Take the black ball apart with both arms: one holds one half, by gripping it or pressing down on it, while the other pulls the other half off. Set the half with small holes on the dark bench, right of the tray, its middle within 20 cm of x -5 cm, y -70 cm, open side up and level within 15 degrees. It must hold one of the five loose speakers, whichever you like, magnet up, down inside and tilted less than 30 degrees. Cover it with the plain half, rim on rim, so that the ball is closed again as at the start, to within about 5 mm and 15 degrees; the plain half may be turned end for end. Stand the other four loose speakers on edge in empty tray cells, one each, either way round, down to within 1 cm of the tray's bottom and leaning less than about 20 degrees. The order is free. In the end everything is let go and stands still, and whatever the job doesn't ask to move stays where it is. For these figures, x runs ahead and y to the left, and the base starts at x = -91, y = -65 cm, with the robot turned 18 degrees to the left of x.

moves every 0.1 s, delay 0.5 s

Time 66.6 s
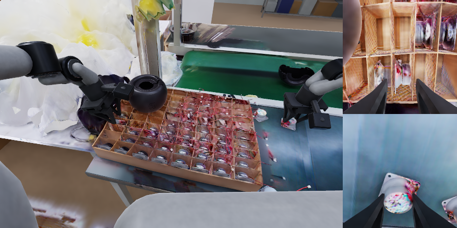C545 R601612350500600501401500512033e616533278 L456599343529595495477502403035e420511267

R477483492508493500490 L511478495489487502500
R477480494509493501490 L512478494489487502500
R476480494508493501490 L512479494489486502500
R477481494508493500490 L512479494489486502500
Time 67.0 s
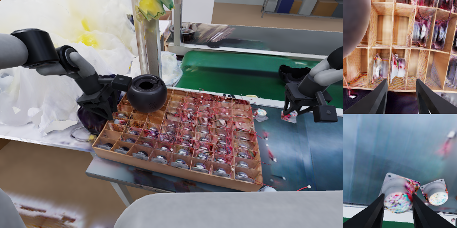C545 R595601349499600507400499505033e617526274 L455594342528595489489492401036e421509267

R475481494509492500490 L511478495489487502500
R475480494509493501490 L510478495489487502500
R475480494508493501490 L509478495489486503500
R475481495508493501490 L510479494489486503500
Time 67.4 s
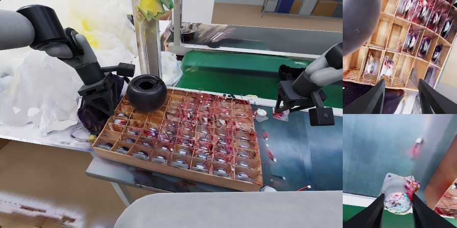C545 R584594345497598518400498494033e618520267 L458586340528594480510476403041e423506269

R474481495509492501490 L511478495489486502500
R475481494509492501490 L511478495489486502500
R475480494509493501490 L511478495489486502500
R474480494509493501490 L512478494489486502500e520485507
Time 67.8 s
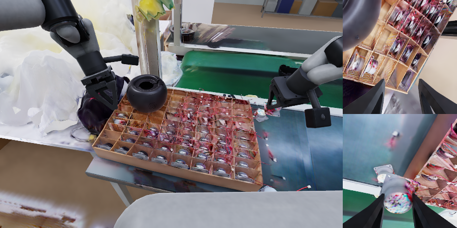C545 R573586343493596529402498482033e618515262 L461579337529591470529462412041e426503272

R485488496505495500490 L508487496493492501500e515488504
R496496499 L505492500
R501499502 L503496501
L501497501
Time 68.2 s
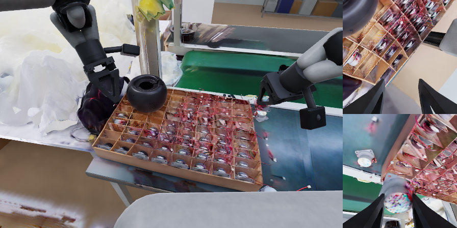C545 R563580340488592537404499472033e618511259 L464572335532587463545451425041e430501275

L502497500
L502497500
L502498500
hold
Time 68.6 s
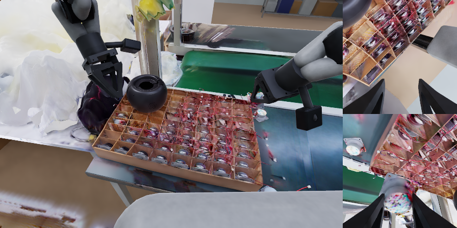C545 R557575338485589543406501466033e617509257 L466568333535584458554446436041e435498277

hold
hold
hold
R497500502501500501490e500501501
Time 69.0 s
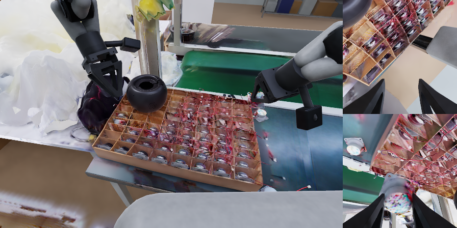C545 R557575339485589543406501466033e617509257 L467567334535584458554446436041e435498277

R487501507503499502490e500505507
R471501513506498505490e500511517
R455501518508497507490e498515526
R444500520510496507490e494517534
R431498517511494507490e489517540
R421495512512493507490e483516544
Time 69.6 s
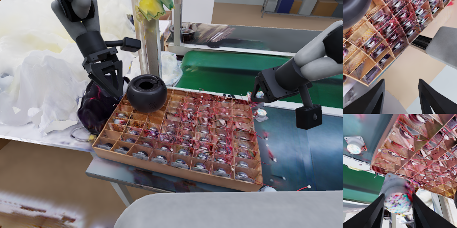C545 R557575339486589544406502466033e617509257 L467567333535584458554445436041e435497277

R415496502512491507490e476514546
R413496492512490506490e470510546
R415497482511490505490e465506543
R420498474511489504490e461502539
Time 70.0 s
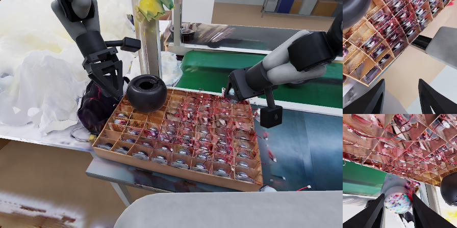C545 R537576346474581553408496461033e615516268 L467567333535584458554445436041e435497277

R430500469510489504490e461499533
R442502467508490503490e463498526
R455502469507492502490e467497520
R467502475505494501490e474497514
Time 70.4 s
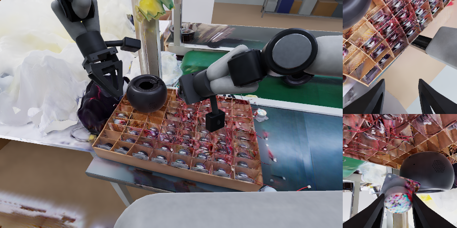C545 R504576346461569562413495450033e605521286 L467567334535584458554445436041e435497277

R481501485503496500490e484498508
R493500495e494499503
hold
R502501502
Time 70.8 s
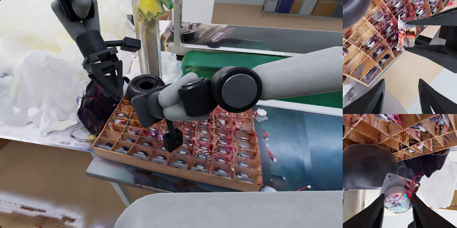C545 R478577333449558563422498438033e591521298 L467567334535584458554445436041e435497277

R502500502
R502500501
hold
hold
